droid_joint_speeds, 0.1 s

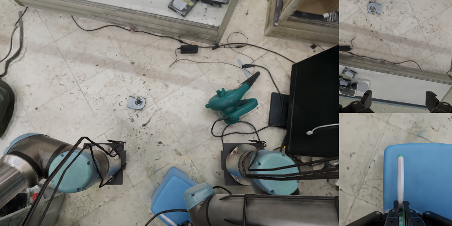R joints 200 -91 145 -145 -90 -125, -234 -20 207, 0 0 -100, 82 -57 0, 10. L joints 72 -126 111 -103 -81 -15, 379 338 632, 50 0 -87, 1 100 0, 88. Camera 75 2 941, 17 2 -99, 0 -100 -2

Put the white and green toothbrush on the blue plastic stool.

[0.00, 0.20, 0.06, -0.26, 0.00, -0.02, 1.00, 0.00, 0.00, 0.00, 0.00, 0.00, 0.00, 0.00]
